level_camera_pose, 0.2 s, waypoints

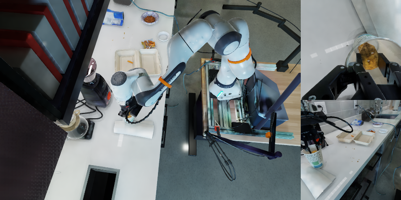R -134 1013 438, 1 100 0, -47 0 -88, 32. Camera 1114, -1 89 45, 100 1 0
R466753360501600500453500412032

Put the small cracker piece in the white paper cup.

R464755359500600500453500412032
